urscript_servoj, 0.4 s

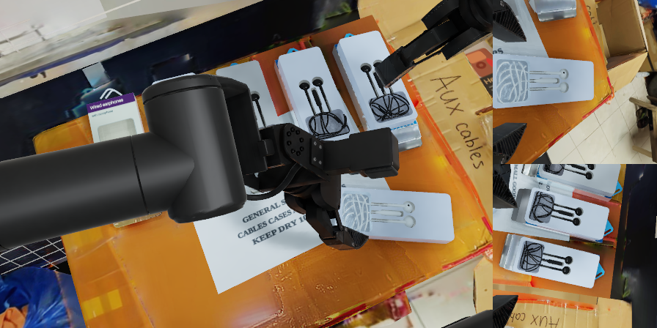R joints 39 -122 -45 -107 -158 57 -47, 431 -255 176, 22 6 -97, 25 -97 0, 99. L joints -85 23 -96 -114 58 43 -26, 289 -157 55, -22 -61 -76, -94 34 0, 95. Camera 164 54 698, 34 -10 -94, -28 -96 0
servoj([0.6753, -2.1305, -0.7835, -1.8605, -2.7615, 0.9945, -0.8171]) # right
rq_move(22) # right
servoj([-1.4876, 0.3943, -1.6698, -1.9809, 1.0077, 0.7490, -0.4609]) # left
rq_move(30) # left

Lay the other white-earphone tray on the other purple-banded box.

servoj([0.6535, -2.1114, -0.7853, -1.8798, -2.7667, 1.0020, -0.8243]) # right
rq_move(19) # right
servoj([-1.4736, 0.3555, -1.6709, -1.9511, 1.0080, 0.7539, -0.4444]) # left
